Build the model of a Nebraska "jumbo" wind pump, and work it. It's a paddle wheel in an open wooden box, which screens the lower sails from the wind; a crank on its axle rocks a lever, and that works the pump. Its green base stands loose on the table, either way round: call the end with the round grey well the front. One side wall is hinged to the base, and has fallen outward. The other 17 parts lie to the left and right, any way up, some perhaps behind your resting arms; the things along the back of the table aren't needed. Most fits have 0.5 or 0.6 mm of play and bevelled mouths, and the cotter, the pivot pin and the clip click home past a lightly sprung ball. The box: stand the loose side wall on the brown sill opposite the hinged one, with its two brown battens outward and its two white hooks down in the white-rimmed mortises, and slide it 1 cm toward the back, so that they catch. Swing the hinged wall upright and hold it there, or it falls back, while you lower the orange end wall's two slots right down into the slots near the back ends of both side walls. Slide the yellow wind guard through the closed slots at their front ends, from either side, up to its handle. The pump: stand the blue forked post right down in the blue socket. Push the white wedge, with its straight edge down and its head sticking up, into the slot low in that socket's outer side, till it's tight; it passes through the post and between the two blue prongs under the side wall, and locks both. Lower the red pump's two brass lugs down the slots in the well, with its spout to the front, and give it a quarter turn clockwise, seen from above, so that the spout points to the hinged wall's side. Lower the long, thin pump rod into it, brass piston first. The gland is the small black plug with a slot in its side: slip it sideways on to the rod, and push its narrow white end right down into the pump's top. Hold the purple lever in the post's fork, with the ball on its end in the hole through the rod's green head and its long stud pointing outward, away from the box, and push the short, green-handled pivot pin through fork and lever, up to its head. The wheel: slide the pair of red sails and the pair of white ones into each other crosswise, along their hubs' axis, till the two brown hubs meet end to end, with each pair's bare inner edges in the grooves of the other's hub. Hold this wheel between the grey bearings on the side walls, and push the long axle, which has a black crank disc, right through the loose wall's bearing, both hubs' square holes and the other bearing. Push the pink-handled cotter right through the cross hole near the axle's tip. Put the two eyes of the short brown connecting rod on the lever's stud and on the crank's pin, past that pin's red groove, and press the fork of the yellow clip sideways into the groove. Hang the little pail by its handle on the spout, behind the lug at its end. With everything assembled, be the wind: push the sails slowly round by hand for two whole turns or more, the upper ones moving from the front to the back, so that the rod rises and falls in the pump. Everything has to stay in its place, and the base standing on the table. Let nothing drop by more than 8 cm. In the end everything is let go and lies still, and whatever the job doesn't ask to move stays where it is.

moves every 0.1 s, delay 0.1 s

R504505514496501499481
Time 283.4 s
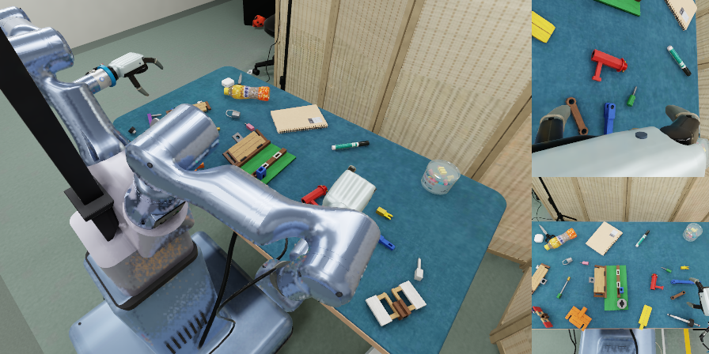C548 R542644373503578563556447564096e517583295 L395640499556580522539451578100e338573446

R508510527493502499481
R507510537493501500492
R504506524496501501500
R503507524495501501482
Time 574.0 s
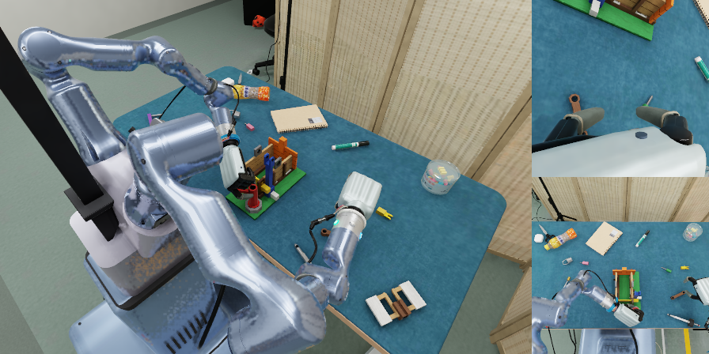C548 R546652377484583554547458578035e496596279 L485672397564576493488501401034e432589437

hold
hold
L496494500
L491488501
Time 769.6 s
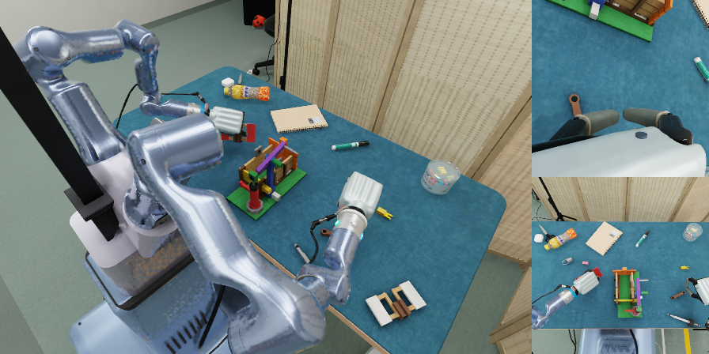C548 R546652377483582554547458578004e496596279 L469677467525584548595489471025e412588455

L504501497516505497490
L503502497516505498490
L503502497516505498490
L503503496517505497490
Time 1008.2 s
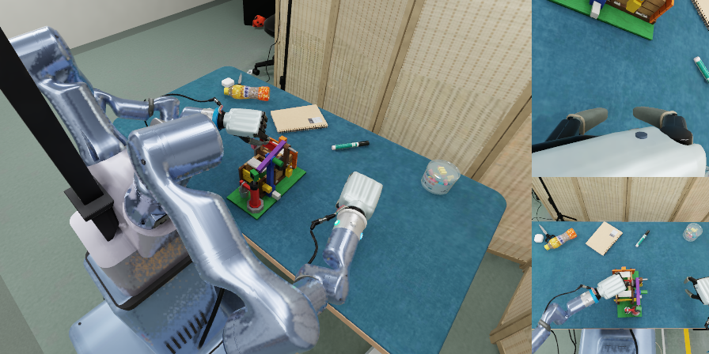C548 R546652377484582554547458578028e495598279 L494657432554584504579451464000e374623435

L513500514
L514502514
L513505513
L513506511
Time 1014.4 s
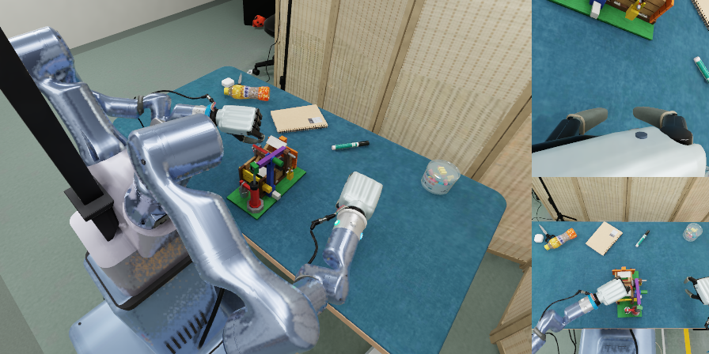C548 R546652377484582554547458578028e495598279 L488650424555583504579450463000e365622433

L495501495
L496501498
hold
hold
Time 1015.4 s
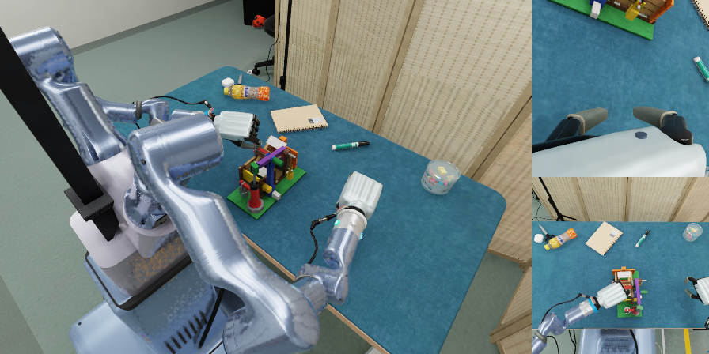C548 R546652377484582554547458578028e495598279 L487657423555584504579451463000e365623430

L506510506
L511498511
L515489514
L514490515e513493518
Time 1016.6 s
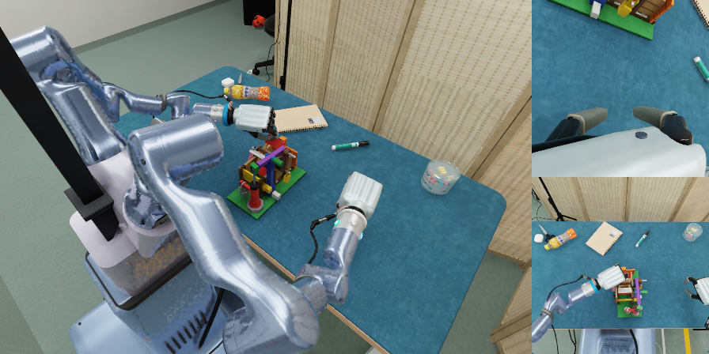C548 R546652377484582554547458578028e495598279 L501661441554584505579451463000e384621438

L508508504
L505501499
L501474496
L499452497
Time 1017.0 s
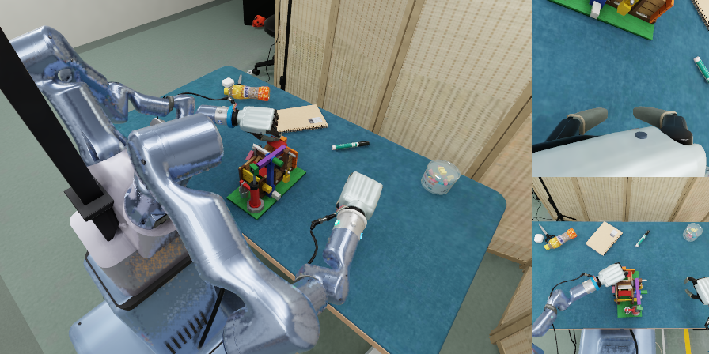C548 R546652377484582554547458578028e495598279 L502660441554584503579451464000e385620439

L489465489
L479491481e470506490
L476504475e471509484
L485500484
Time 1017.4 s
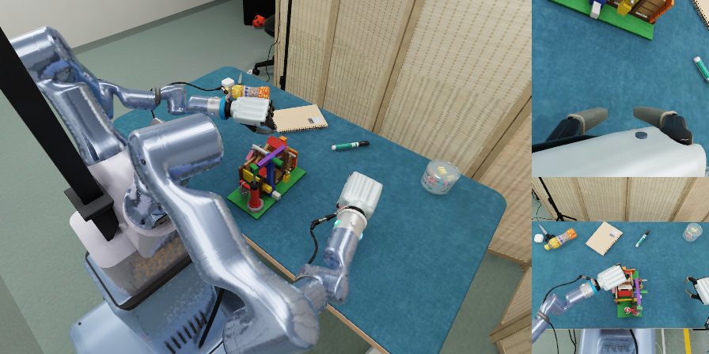C548 R546652377484582554547458578028e495598279 L496651434555583504578450463000e375620439

L488500487
L488500488
L488501486
L490501490
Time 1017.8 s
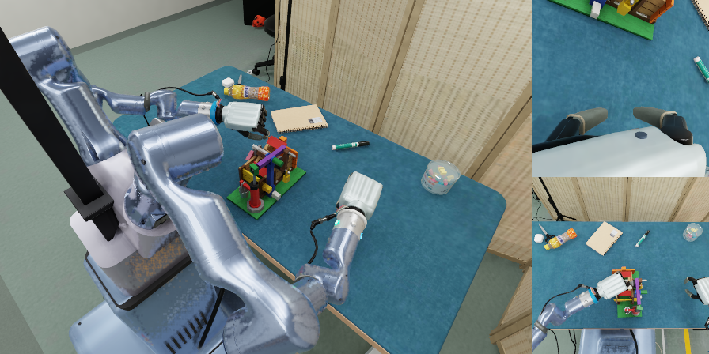C548 R546652377484582554547458578028e495598279 L491651428555583504578450463000e369621435

L492500492
L494500494
L495501495
L495501495
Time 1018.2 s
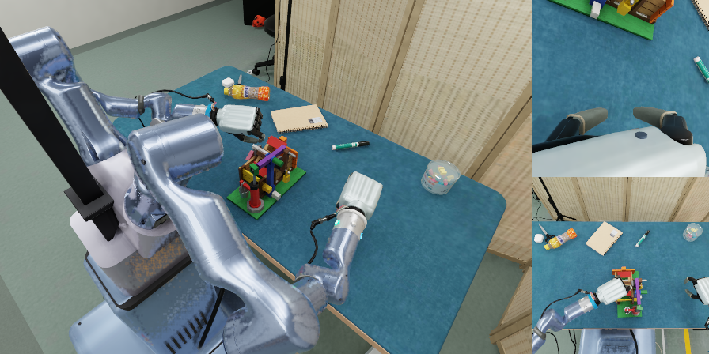C548 R546652377484582554547458578028e495598279 L489651425555584504579450463000e366622433

L495500495
L495500495
L497500497
hold
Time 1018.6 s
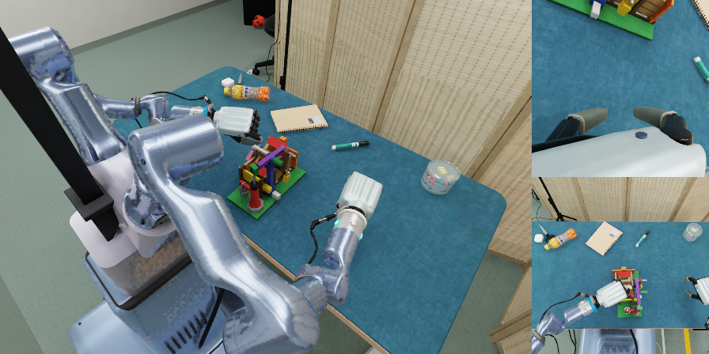C548 R546652377484582554547458578028e495598279 L487651423555584504579450463000e364622432

hold
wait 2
L500510500
L500519499
L500523499
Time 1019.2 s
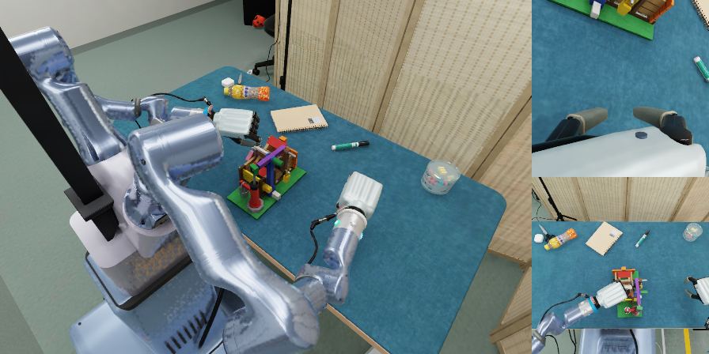C548 R546652377484582554547458578028e495598279 L487656423555584505579451463000e365623430

L500522499
L505511505
L510499510e511497511
L513490512e512494516
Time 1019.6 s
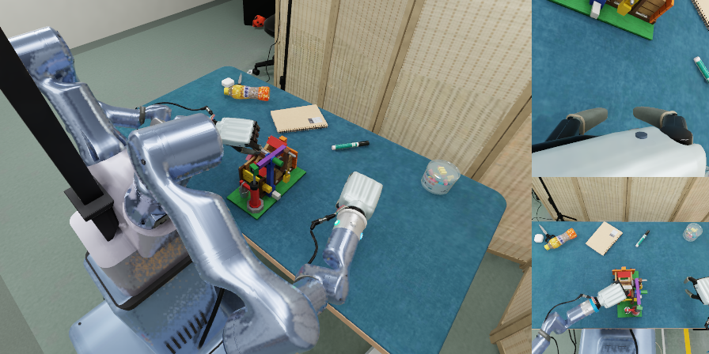C548 R546652377484582554547458578028e495598279 L488659425555584504579450464000e368624430

L512490513
L512492514
L513493514
L514496514
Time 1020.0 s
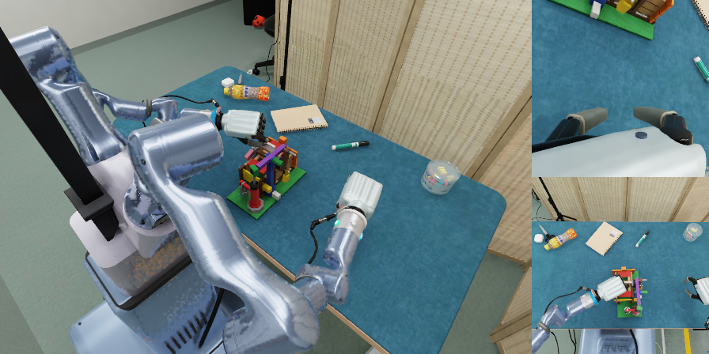C548 R546652377484582554547458578028e495598279 L493657431554584504579451464000e372622435

L514497514
L513501513
L513503513
L513505512
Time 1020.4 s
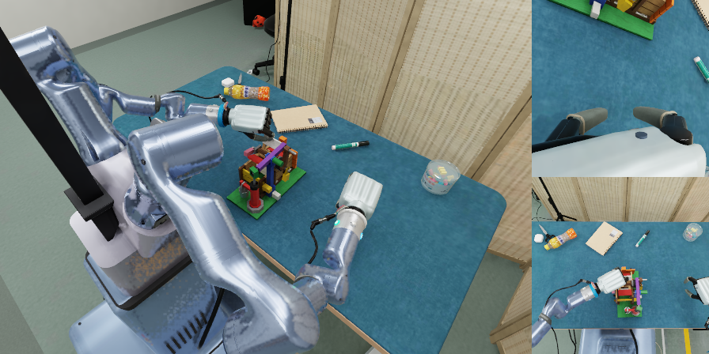C548 R546652377484582554547458578028e495598279 L498658437554584505579451463000e380621438

L513506511
L512509509
L511511507
L507506502
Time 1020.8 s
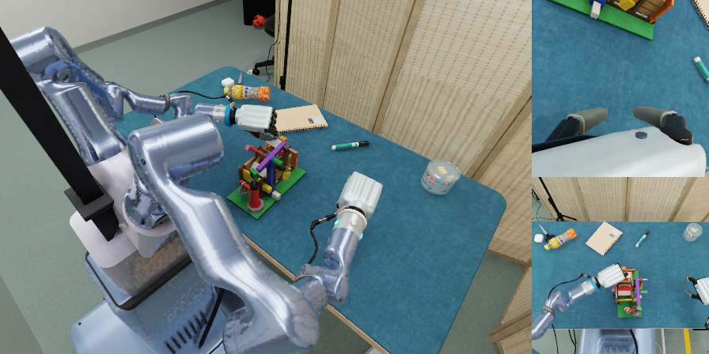C548 R546652377484582554547458578028e495598279 L501662442554584505579451463000e385621439

L504501499
L501475497
L500453496
L489464488e470498503
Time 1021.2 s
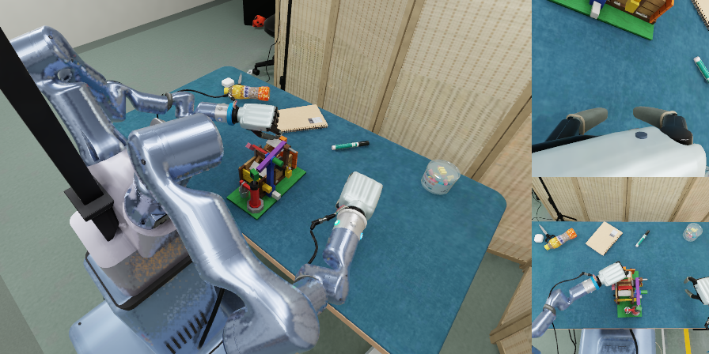C548 R546652377484582554547458578028e495598279 L502653440555584503578450464000e383620439

L478490481e469506490
L476502476
L485500483
L488500487
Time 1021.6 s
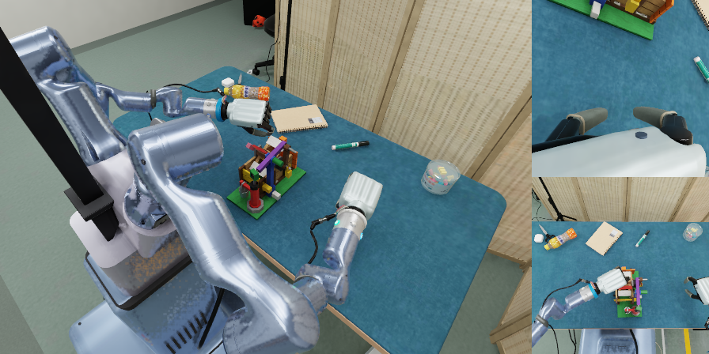C548 R546652377484582554547458578028e495598279 L494651432555584504579450463000e372621437

L489500487
L489500485
L491500489
L493500492
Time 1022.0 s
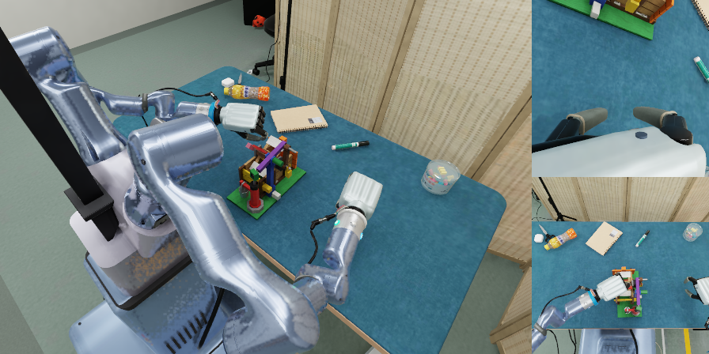C548 R546652377484582554547458578028e495598279 L490651427555584504579450463000e368621434

L494500493
L495500494
L495500494
L496500494
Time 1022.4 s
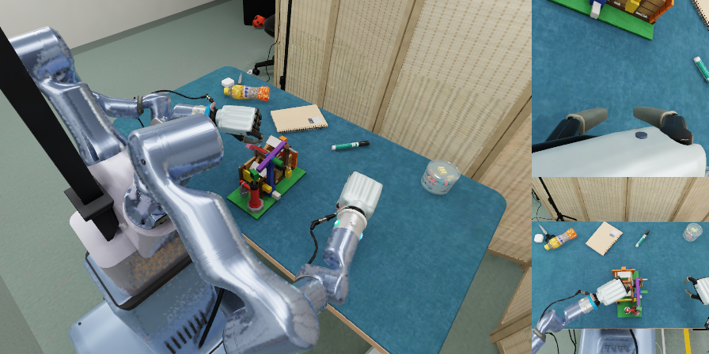C548 R546652377484582554547458578028e495598279 L488651425555584504579450463000e365622433

L496500494
L497499496
L499499499e499498503
Le500498504
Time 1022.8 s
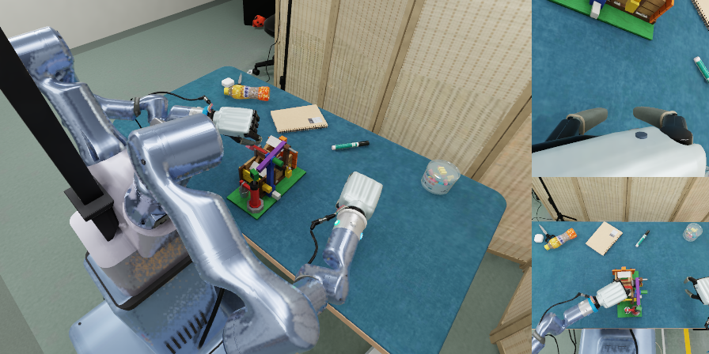C548 R546652377484582554547458578028e495598279 L487651423555583505579450463000e364622432

hold
hold
hold
L500509499
L500518499
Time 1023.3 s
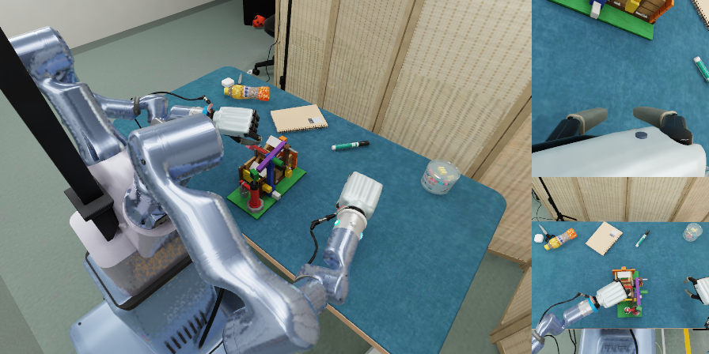C548 R546652377484582554547458578028e495598279 L487652423555584504579450463000e364622432

L500523499
L500523499
L505512505
L509500510
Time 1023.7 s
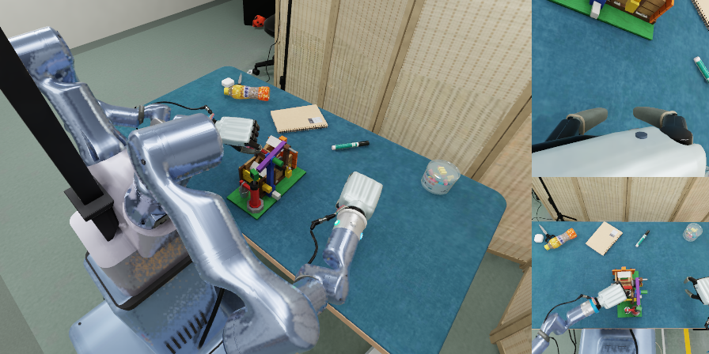C548 R546652377484582554547458578028e495598279 L487661424554584504579451463000e367624430

L512491512
L511489512
L512491514
L512493515
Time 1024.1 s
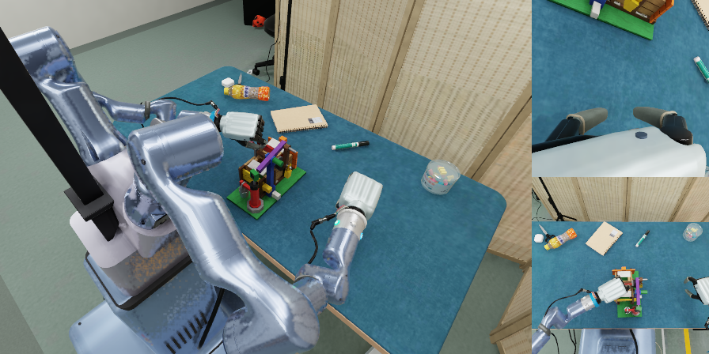C548 R546652377484582554547458578028e495598279 L492657429555584504579450463000e371623433

L513497515
L513498515
L513501514
L513503513
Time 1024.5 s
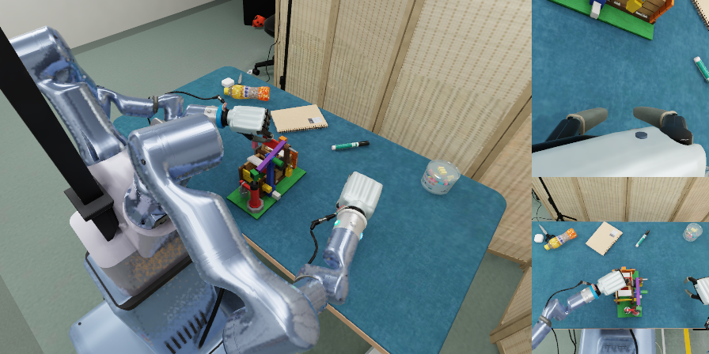C548 R546652377484582554547458578028e495598279 L496657435554584504579451463000e377622437

L512506512
L512507511
L511510510
L510511509
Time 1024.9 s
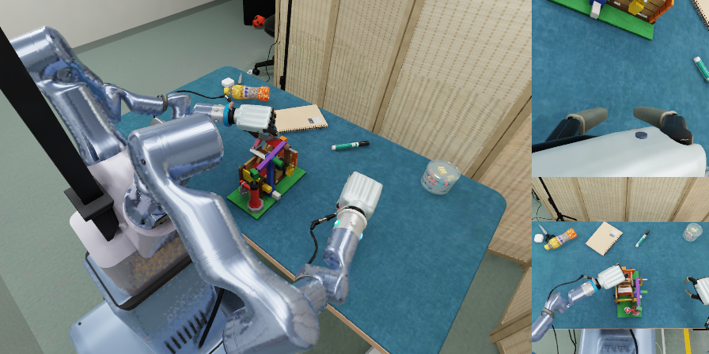C548 R546652377484582554547458578028e495598279 L501661441554584505579451463000e384621438

L506507504
L503501500
L501475497
L499452497
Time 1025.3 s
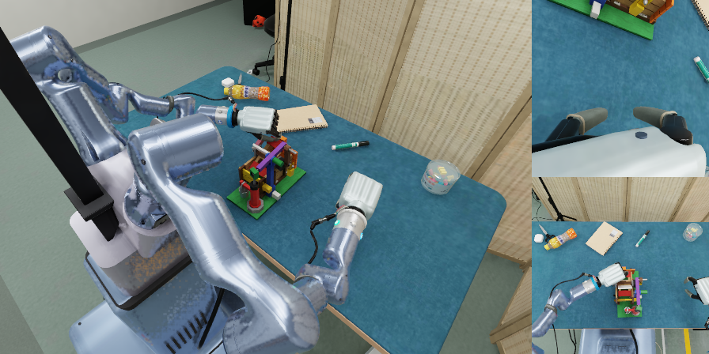C548 R546652377484582554547458578028e495598279 L502656440554584502579450464000e386620440

L497464501
L497491504
L498503503
hold
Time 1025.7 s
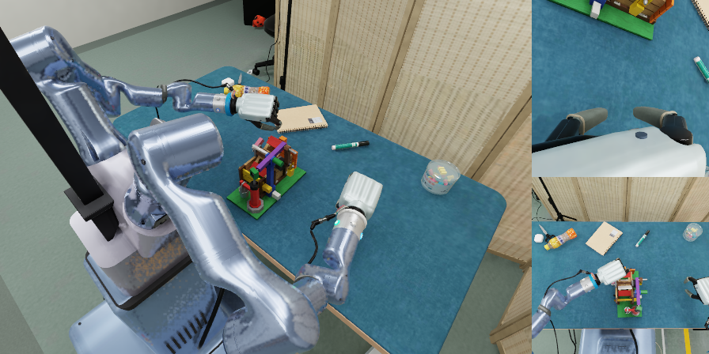C548 R546652377484582554547458578028e495598279 L502651441555584504579450463000e382619441

hold
Le501509489
Le503513483
hold
hold
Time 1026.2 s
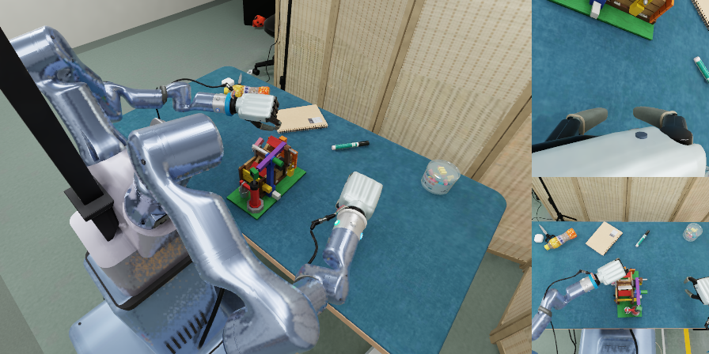C548 R546652377484582554547458578028e495598279 L502651441555584505578451462000e382621439

hold
hold
hold
hold
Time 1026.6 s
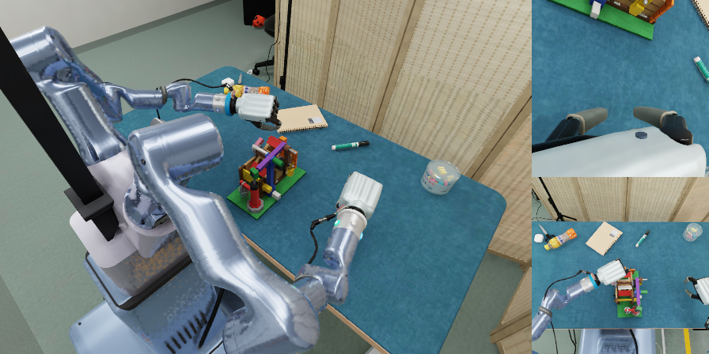C548 R546652377484582554547458578028e495598279 L502651441555584504579450463000e382621438

hold
hold
hold
L487500508497496502514
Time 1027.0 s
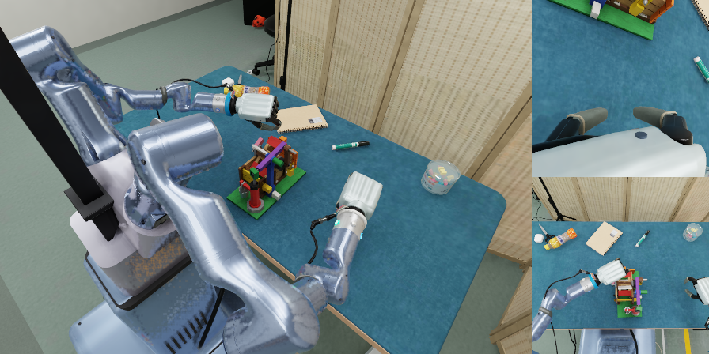C548 R546652377484582554547458578028e495598279 L502651441555584504579450463000e380622437

L475499515494492503511
L469501522495490503508
L469501522495490504513
L468501521494490504513e467491500
